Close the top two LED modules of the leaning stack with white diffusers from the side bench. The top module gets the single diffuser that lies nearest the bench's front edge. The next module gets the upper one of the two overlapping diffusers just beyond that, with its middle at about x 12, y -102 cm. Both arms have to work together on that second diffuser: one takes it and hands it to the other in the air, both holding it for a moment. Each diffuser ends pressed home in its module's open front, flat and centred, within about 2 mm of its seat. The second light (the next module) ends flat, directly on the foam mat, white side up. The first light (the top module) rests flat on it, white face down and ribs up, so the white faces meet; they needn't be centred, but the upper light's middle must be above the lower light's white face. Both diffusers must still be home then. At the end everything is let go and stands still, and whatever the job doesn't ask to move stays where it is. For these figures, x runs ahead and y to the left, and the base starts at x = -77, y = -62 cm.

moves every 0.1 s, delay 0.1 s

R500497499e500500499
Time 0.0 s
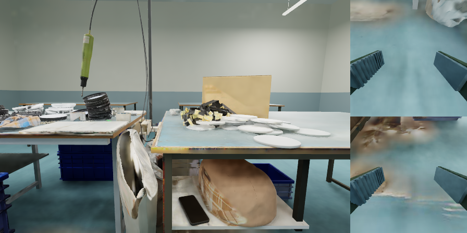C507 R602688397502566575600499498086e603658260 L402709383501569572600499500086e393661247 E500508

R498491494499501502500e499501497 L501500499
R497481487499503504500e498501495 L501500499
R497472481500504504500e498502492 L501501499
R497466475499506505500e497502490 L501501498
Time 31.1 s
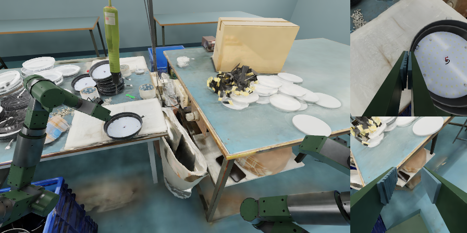C540 R607604332515569571586527456041e559626296 L433614383527581551589499455002e391625307 E500540

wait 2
L506502501
L511504503
L513504503
L513504503
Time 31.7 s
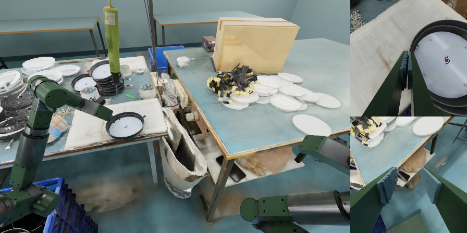C540 R607604332515569571586527456041e559626296 L437615385527581551589499455002e393625307 E500540

L513504503
L512504503499499499498
L509503502
L508505502
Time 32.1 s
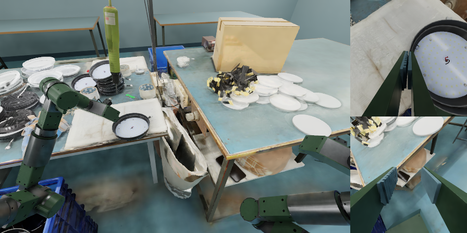C540 R607604332515569571586527456041e559626296 L442617386527582551590498456002e396626307 E500540

L510508503
L507505502
L502505500
L500507500
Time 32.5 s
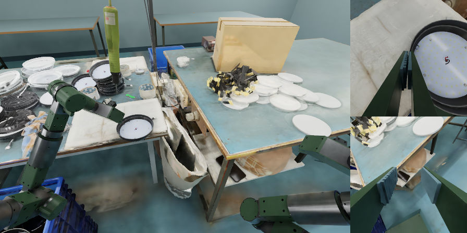C540 R607604332515569571586527456041e559626296 L444619386527581551590498456002e397627307 E500540

L500504500
hold
L500499500500500500524
L500499500500500500524
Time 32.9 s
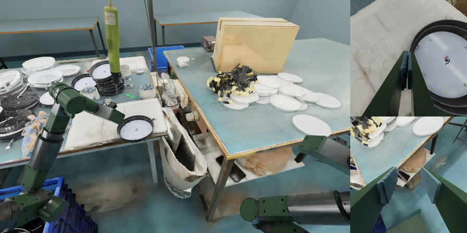C540 R607604332515569571586527456041e559626296 L444621386528582551590497456020e397628306 E500540

L500500500500500500512
hold
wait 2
L496496499
L491493497
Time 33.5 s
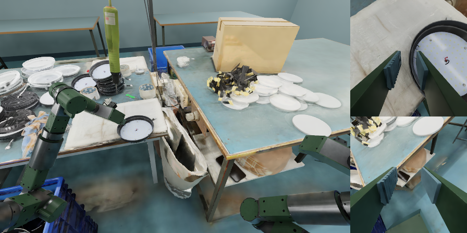C540 R607604332515569571586527456041e559626296 L443620386528581551590497456026e396627306 E500540

L489491497
L489491497
L489492497
L492495498
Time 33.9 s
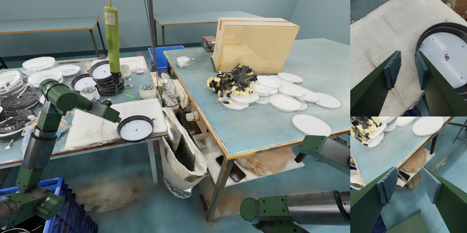C540 R607604332515569571586527456041e559626296 L439617385528581551590497456026e395626307 E500540

L494493499
L494489499
L493487498
L493487498e490490506
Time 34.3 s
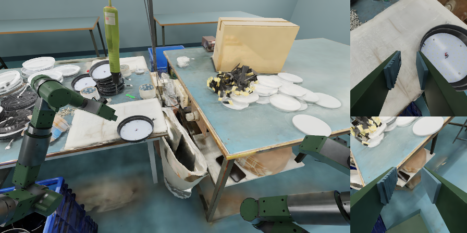C540 R607604332515569571586527456041e559626296 L436613384528581551590497456026e393624308 E500540

L493487499e488490506
L495492499
L499497500
L500499500
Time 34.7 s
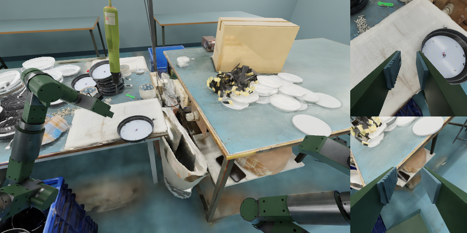C540 R607604332515569571586527456041e559626296 L435609384528581552590497456026e390621310 E500540

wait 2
L498497505501498500500e501498501
L491491521503494498500e503495505
L483482541505489495500e507490509
L473474557507484493500e511484514
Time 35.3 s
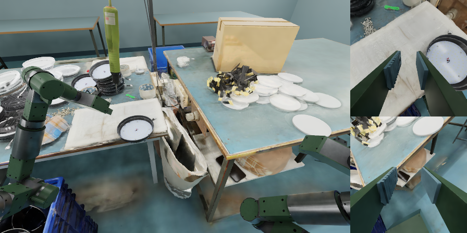C540 R607604332515569571586527456041e559626296 L428604397524577559595495468026e393618313 E500540

L463469567508481493500e515480517
L454469572509480493500e517476519
L447470571509479493500e519473519
L444474567508479495500e520470520
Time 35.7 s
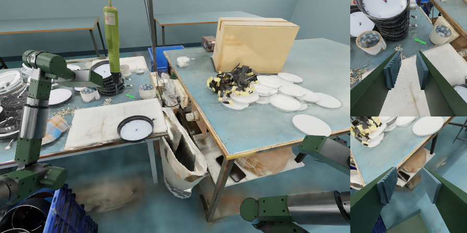C540 R607604332515569571586527456041e559626296 L407592427510567574599487498026e400608320 E500540

L446480560507481496500e521469519
L452489551505484497500e521469517
L462494543504487499500e520469515
L473498536502490501500e518470512
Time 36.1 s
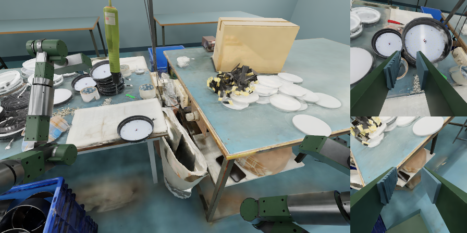C540 R607604332515569571586527456041e559626296 L389589447496561579597483518026e407598326 E500540

L483501530501493501500e516473510
L492501524502496501500e514478507
L498501516501498502500e511484505
L500500509e506490503
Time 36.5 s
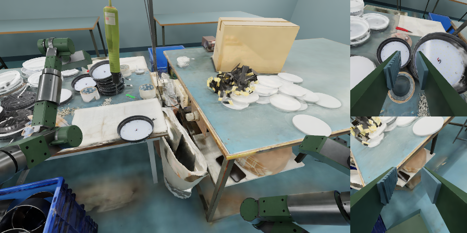C540 R607604332515569571586527456041e559626296 L384590457489560579596485525026e413589329 E500540

L500499503e502495501
hold
hold
hold
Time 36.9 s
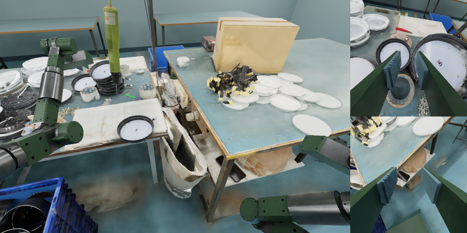C540 R607604332515569571586527456041e559626296 L384590458489560579596486525026e414587330 E500540

hold
L502505503
L504510505500499502500
L504511505
L504511505500500502500
L502510504e493506498
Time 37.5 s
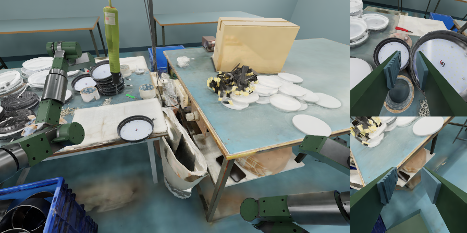C540 R607604332515569571586527456041e559626296 L385594460486559579596488525026e414588330 E500540

L501510503e491506498
L499506502
hold
L500499500500500500474
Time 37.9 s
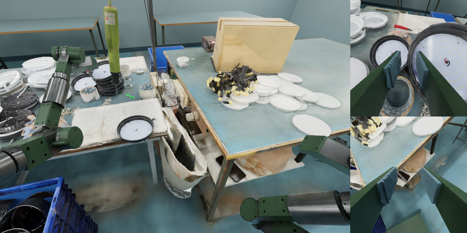C540 R607604332515569571586527456041e559626296 L386597461486560579596489525018e412590329 E500540

L500500500500499500474
L500500500500500500491
hold
hold
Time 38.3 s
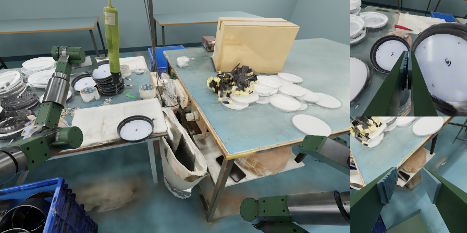C540 R607604332514569571586527456041e559626296 L386597461486559579596488526002e412590329 E500540

hold
L500494498
L499488496
L499486496
L500486496
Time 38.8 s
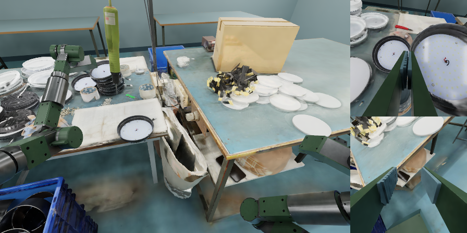C540 R607604332515569571586527456041e559626296 L385594460486560579596490525002e412589329 E500540

L500487496
L500487498e491497501
L500486499e489495502
L498485499
